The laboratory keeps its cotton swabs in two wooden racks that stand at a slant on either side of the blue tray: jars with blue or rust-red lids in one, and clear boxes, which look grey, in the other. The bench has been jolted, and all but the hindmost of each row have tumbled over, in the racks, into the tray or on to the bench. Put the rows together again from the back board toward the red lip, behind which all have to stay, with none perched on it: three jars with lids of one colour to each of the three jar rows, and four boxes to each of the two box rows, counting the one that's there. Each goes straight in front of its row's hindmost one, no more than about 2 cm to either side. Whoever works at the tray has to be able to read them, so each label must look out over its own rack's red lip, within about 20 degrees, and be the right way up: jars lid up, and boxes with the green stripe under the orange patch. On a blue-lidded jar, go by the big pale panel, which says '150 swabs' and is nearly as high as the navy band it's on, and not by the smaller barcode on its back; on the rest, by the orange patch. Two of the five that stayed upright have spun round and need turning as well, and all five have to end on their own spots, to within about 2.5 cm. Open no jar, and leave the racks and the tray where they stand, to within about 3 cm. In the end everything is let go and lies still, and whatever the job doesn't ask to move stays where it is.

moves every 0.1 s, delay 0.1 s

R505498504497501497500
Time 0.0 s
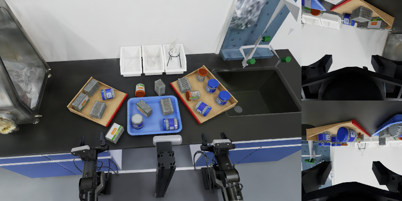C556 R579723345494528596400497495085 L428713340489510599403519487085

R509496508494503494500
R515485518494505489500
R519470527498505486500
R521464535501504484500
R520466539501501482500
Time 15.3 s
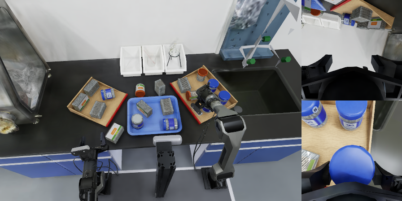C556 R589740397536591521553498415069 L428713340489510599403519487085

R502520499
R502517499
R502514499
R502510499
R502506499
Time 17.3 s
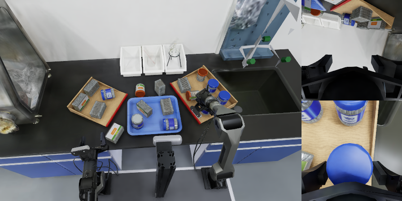C556 R589746396535592520552499414083 L428713340489510599403519487085

R484460492
R482452489500502503500
R481450486499505506500
R488468486498510510500
R495486488498513513500
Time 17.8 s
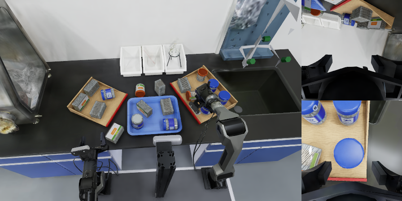C556 R584730392531593518546502411083 L428713340489510599403519487085

R500500491498516514500
R503505493499518515500
R503505496500518516500
R502506497500519516500
R500505499500519516500
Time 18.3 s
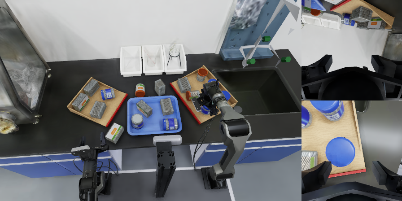C556 R586732389517598509523506403083 L428713340489510599403519487085

R499505500501519517500
R499504502501519517500
R499503503501519517500
R498503505502519517500
R497501506503520518500
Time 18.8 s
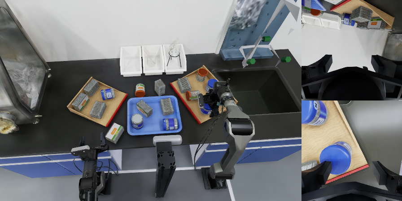C556 R589735388500600506495506400083 L428713340489510599403519487085

R498499508503520518500
R498498509503520518500
R498497510504520518500
R499495512504520518500
R498494513505518517500
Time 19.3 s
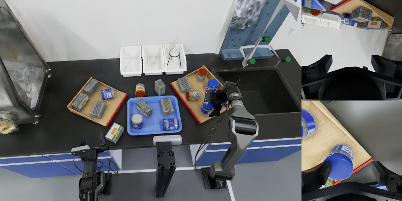C556 R591735389483598510468504405083 L428713340489510599403519487085

R498494513504516515500
R497493513505514513500
R497492512505513513500
R497491513505513513500
R495492512504511511500
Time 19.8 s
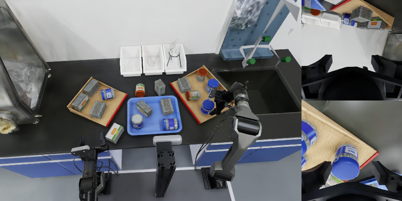C556 R593734391474595515453501412083 L428713340489510599403519487085

R493493510503507509500
R492493509503505507500
R491493509504503506500
R491493509504503506500
R491493509504503505500
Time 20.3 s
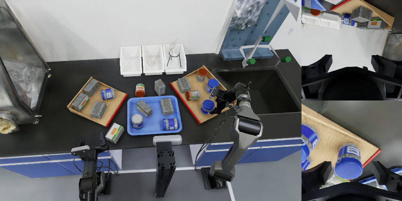C556 R594734392471594518447500415083 L428713340489510599403519487085

R493494507503502504500
R495496505502501503500
R497497503
R498498502
hold
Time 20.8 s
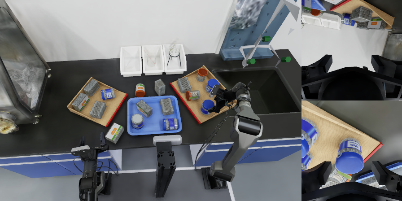C556 R592733394468592521445500416083 L428713340489510599403519487085

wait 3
R499504504
R499509508
R496517509
R492523508
R491524507
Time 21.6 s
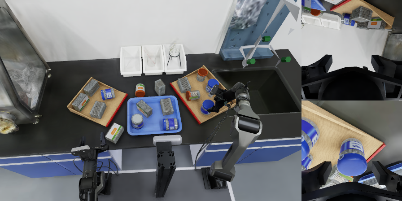C556 R592737396468592521445500417083 L428713340489510599403519487085

R490525504
R491522502
R492519501
R493515500
R494513500
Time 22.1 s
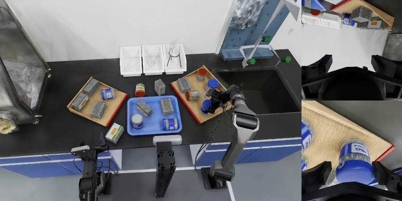C556 R589744399468592522444500417083 L428713340489510599403519487085

R495509498
R496506497
R497504496
R497503496
R497503496
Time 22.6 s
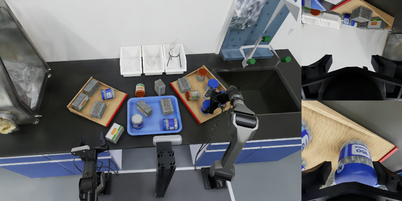C556 R588746399468592522444500417083 L428713340489510599403519487085

R497503497
R498502499499499500470
R499501499500500500470
R500500500500500500483
R500500500500500500485
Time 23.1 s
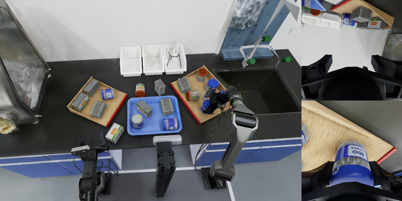C556 R588747399468592521445500416069 L428713340489510599403519487085

R500500500500500500485
R500500500500500500485
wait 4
R500491499
R500482499
R502468502500504499490
R504455506501508497490
R507455511501515496490
R509461513501520496490
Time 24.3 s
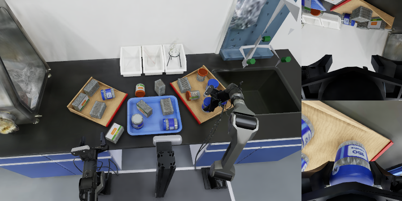C556 R588738400471593523439500421069 L428713340489510599403519487085

R507475509500515497490
R505484505501509498490
R504489503501503498490
R504490503502502498490
R504489503502501498490
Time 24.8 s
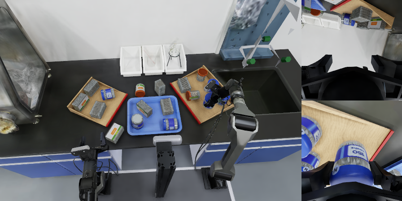C556 R589734401475594524430500428069 L428713340489510599403519487085

R503489503503501499490
R502491503
R502494502
R502497501
hold
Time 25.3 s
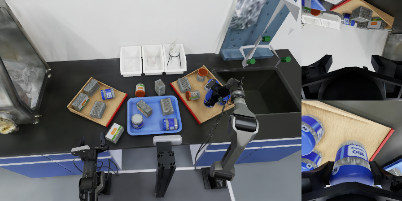C556 R589732402476594525430502429069 L428713340489510599403519487085

hold
hold
hold
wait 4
R502495504501505499490
R503490507501509498490
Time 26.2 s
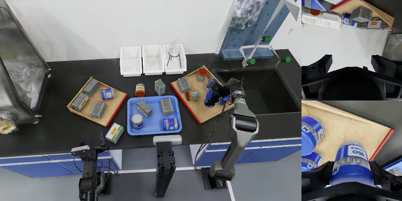C556 R590731402476594526429502429069 L428713340489510599403519487085

R505485511502515498490
R506483513503518498490
R505485512502521498490
R506487512502522498490
R506491511502523498490
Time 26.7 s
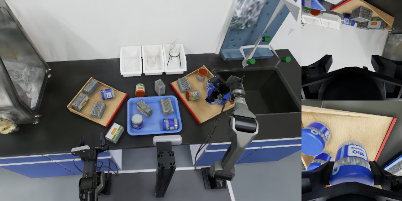C556 R592726405486594530413503450069 L428713340489510599403519487085

R506493510502523499490
R506495509502524499490
R506496508503524499490
R506497508503524499490
R506498507504523498490
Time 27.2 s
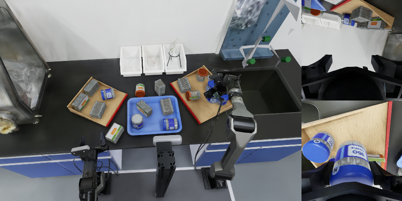C556 R593725407495595532402502479069 L428713340489510599403519487085

R506499507504523498490
R506499507504523498490
R506500506505523498490
R507500506505522498490
R507501506506522498490
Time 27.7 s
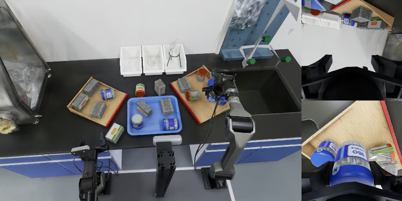C556 R594725408505594532401501514069 L428713340489510599403519487085

R507501506506522498490
R506505505506522498490
R506507503506522497490
R505511501504519497490
R506513500503516497490
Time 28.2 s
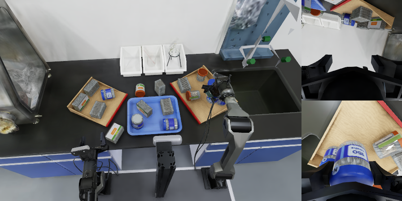C556 R595728407516594531413498550069 L428713340489510599403519487085

R505512500503512496490
R505509502502506495490
R505509503501503495490
R505509503501502495490
R505511501500502495490
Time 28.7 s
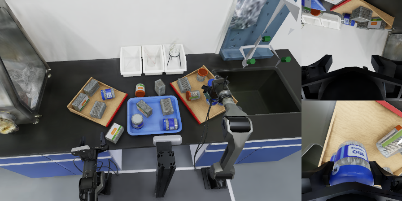C556 R595730406520593530422497562069 L428713340489510599403519487085

R505512501500502495490
R505512501500502495490
R505510502500501494490
R505507503500499494490
R505505504501497494490
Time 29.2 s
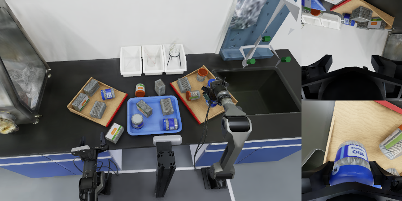C556 R595733404522594527427497568069 L428713340489510599403519487085

R506504504501497494490
R506504504500496494490
R505503504500496495490
R504503503500497496490
R503502502500497497490
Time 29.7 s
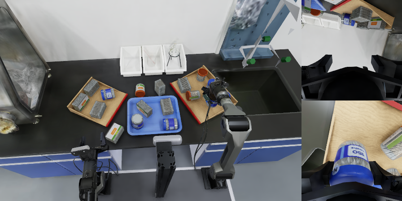C556 R596734405524593528426499567069 L428713340489510599403519487085

R502501501
hold
hold
hold
R501509500500501500490 L500500503496500498500
R503517501 L499500506491500496500
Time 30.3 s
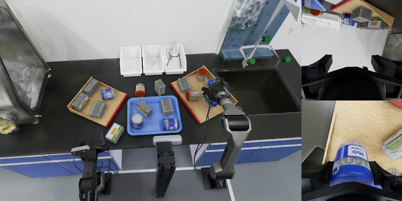C556 R596735405525592529425500566069 L428713340489511599403519487085

R503523501501502499490 L499491514487500492500
R503523502501503499490 L499480520486499489500
R504518502502503500490 L500471526487498487500
R503514503 L501468530488498485500
R503509502 L501472526491498486500
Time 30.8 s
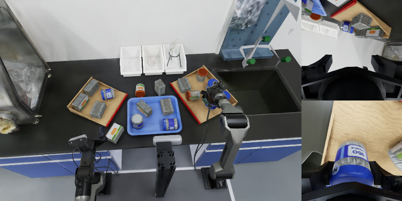C556 R597744406527592529425501566069 L428707348490532594406528480085

R504508501 L501476529491497484500
R505507501 L501478533489496482500
R505505500 L502484525492497487500
R505502499 L503489525492496486500
R504500499 L503493528490494484500
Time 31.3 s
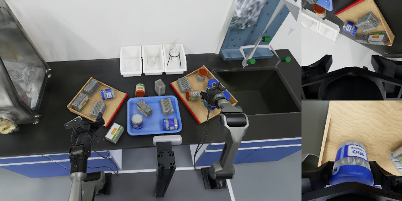C556 R597747407527592530424501566069 L427701358492545589414543471085

R504500499 L504496532488492482500
R504500499 L505498533487492482500
R504500499500502500514 L505502532487491482500
R503500499500502500513 L506502532487490483500
R502500499500501500508 L508500533488489482500
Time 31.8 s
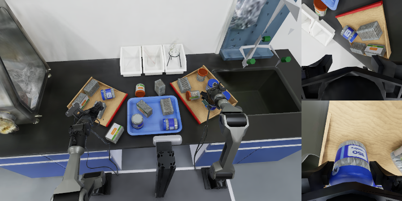C556 R598747407527592530425500567080 L427704374495564577434555450085

L507498535489488483500
R498492496 L507495536490488483500
R495485494 L508492536491487484500
R495485494 L508490523495491488500
R492477492 L508488523496491489500
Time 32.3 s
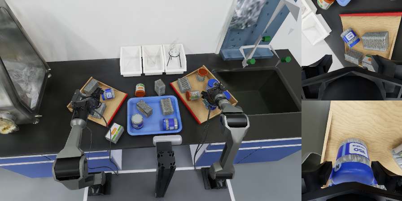C556 R599744406528591530426500567080 L428707391497575566458559431085

R489470490500499501500 L508486527496490488500
R490470491 L508484524497490489500
R490464493504497502500 L509485522497490489500
R489460494506495502500 L510485523497490489500
R489456494507494503500 L509485524497490489500
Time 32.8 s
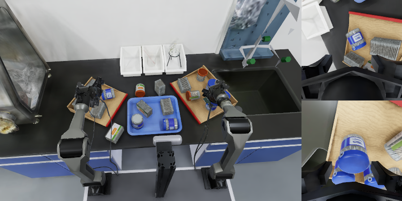C556 R597733403526591533426498567080 L429708404499579561475559423085

R486458491507490504500 L510490525496489489500
R483461490507486505500 L511494525495488488500
R484469492506487505500 L511492518496489490500
R482478492505486505500 L510498512495490491500
R480483493505484505500 L510502509493490491500
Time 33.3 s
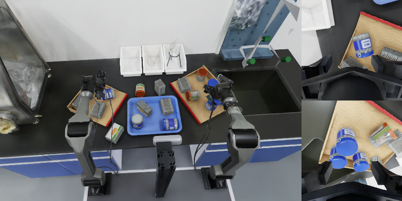C556 R591715399515588546417486554080 L431717420501584554499554416085

R480486494504484504500 L510503507493491492500
R479485497506484504500 L510506503492491493500
R478484500507484504500 L510508499492492494500
R478484501508484504500 L510507497492492495500
R476481503510482504500 L509507495491493495500
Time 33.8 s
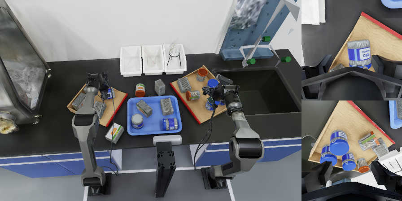C556 R585709395501586552408480534080 L432734426502591541515541410085

R473477503512480504500 L509507493491493496500
R479483505510486503500 L508492491494495497500
R478480506512486503500 L507478490498497498500
R477477507514485504500 L506466490
R474471507517481503500 L505461491
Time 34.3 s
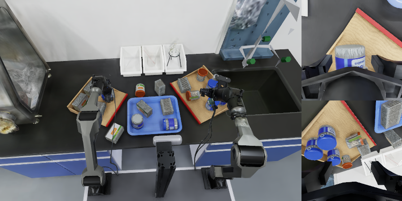C556 R578702393487579560403476510080 L433746426503594533523531408085

R473468507518481503500 L505461491
R473466507519482502500 L505461491
R475466506520483502500 L505464491
R476466506521484501500 L504471494
R478466506521485501500 L502481496
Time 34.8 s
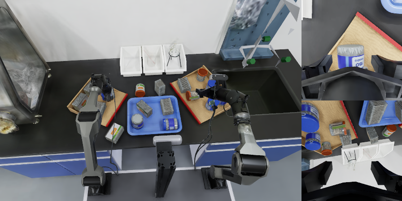C556 R569690392469564570405479478080 L435738425503594534523532408085

R484475507515491503500 L500491498
R486477506515493503500 L500498499
R486478505515493504500
R487478506514493503500
R488479505514494503500
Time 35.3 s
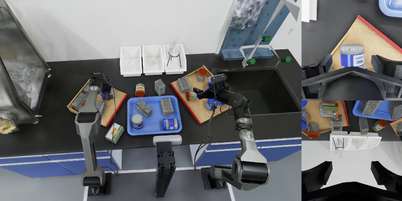C556 R564683391461553575409488461080 L435736424503594534523533408085

R490482505513496504500
R492484505511497505500
R493485506510497505500
R494487507507498506500
R494488506508498506500
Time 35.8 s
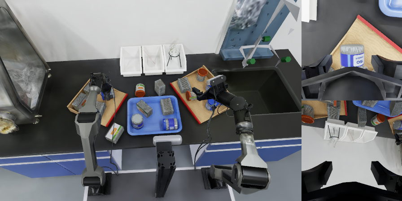C556 R562678389456542579412499452080 L435736424503594534523533408085

R494488505509498505500
R494488504510498505500
R495489506507499506500
R496491507504500507500
R497493508501501508500
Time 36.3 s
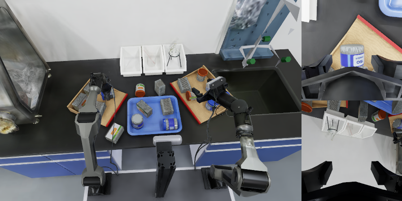C556 R561676388454536581414506449080 L435736424503594534523533408085

R497495508501501508500
R497495508501501509500
R497495508501501508500
R497496507500500508500
R497498505499500506500
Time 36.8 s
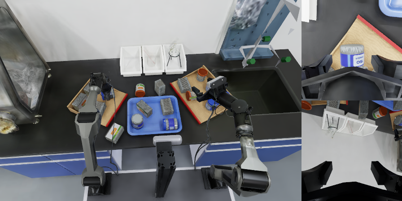C556 R560675389454533582414504450080 L435736424503594534523533408085

R498499503499500504500
R498498501
R499498501
R499498500
R499497500
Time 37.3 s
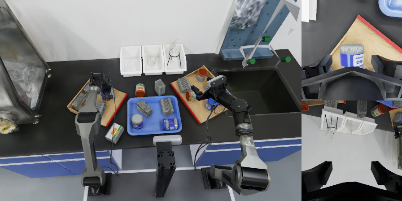C556 R560675390453533582413501450080 L435736424503594534523533408085

R499498500
hold
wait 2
L500508504
L500517507
L500524509
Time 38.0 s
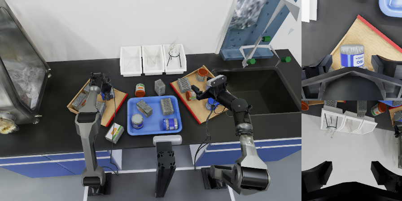C556 R560674390453532582413500450080 L435737425503594535523533409085

L501528510
L501526508
L501522508
L501516507
L501512506
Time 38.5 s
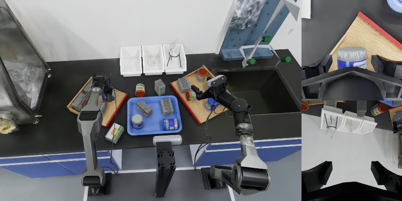C556 R560674390453532582413500450080 L435747427503594534523532408085

L501506505
L501502504
L500500504
L500500503
L500500503
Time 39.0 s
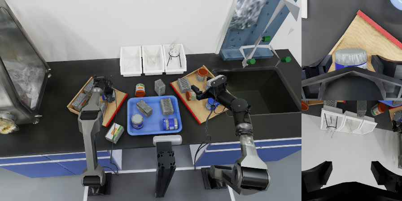C556 R560674390453532582413500450080 L435748428503594534523532408085

L500500503
L500500503501501500467
L500500502500501500467
L500500501500501500481
L500500500500501500485
L500500499500501500485
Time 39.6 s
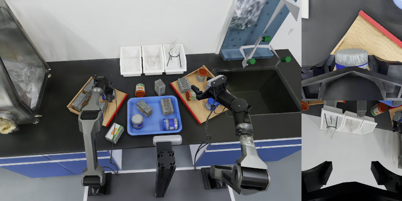C556 R560674390453532582413500450080 L435749429503594534523533408067

L500500499500501500485
hold
hold
hold
hold
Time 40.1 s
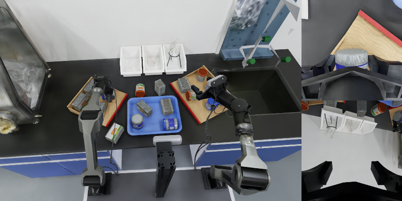C556 R560674390453532582413500450080 L435749429503594534522533408067

L500490499
L500481499
L507469503502503500490
L514457508506507500490
L522459513510511500490
L527466514511513500490
L527474514510513500490
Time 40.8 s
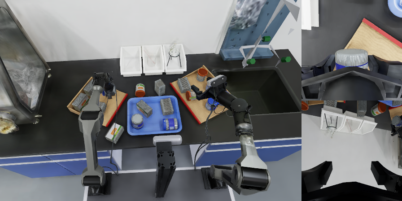C556 R560674390453532582413500450080 L439739432506592539513538408067

L519480512508509500490
L516482512509507500490
L515485511508506500490
L515486511508506500490
L515487510507506500490
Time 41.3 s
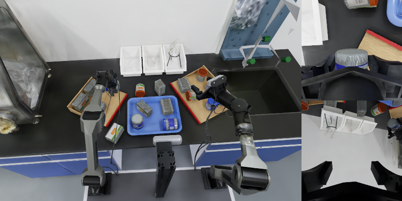C556 R560674390453532582413500450080 L445736435510589544503544410067

L513486510507505499490
L512486510507504499490
L512487510507504499490
L512487510508504499490
L510487510507503499490
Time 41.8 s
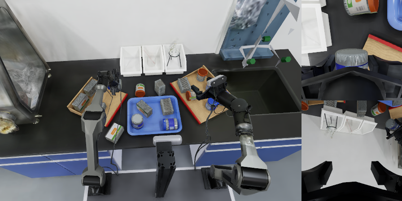C556 R560674390453532582413500450080 L448734437513587547497548412067

L508488508506502499490
L505490506504501499490
L505490506504501499490
L505490506504501499490
L504490506504500499490
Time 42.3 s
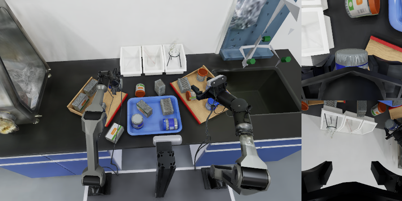C556 R560674390453532582413500450080 L449733437514586548495549413067

L504491505503500499490
L503493504
L501496502
hold
hold
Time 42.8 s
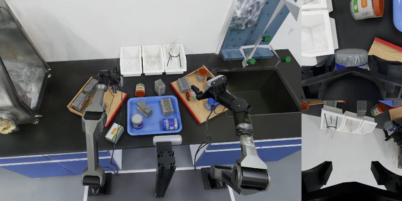C556 R560674390453532582413500450080 L450731439514585551495552415067

hold
L507497503503503501490
L514492507507507501490
L524485512511512502490
L531481514514515502490
L536477515516516503490
